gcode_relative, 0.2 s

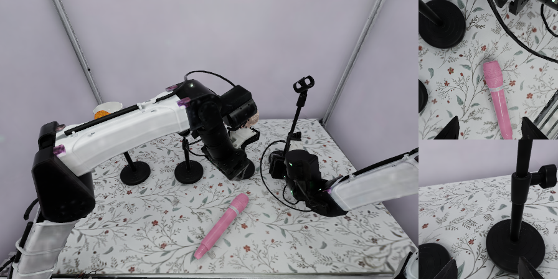R 377 -231 102, 95 -4 -31, -7 -99 -8, 59. L 247 -40 189, 15 -31 -94, -80 -59 7, 61. Camera -91 9 579, 77 2 -64, 2 -100 -1

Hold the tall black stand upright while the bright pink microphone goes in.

T1 G91 G1 X5.3 Y-11.0 Z0.3 A-1.7 B-2.5 C0.9 S59.7
T2 G91 G1 X-7.2 Y-1.1 Z-21.3 A2.1 B2.3 C2.9 S59.9
